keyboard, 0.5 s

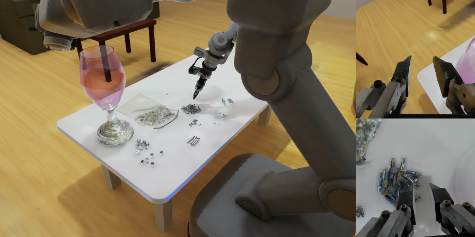R 80 675 1118, -32 94 10, 30 1 95, 23. L -398 317 844, -42 49 77, 90 29 31, 30. Camera 734, 0 59 81, 100 1 0

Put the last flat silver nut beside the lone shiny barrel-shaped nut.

R> a62 f6 w94 i1 e2 j4 z5 L> x1
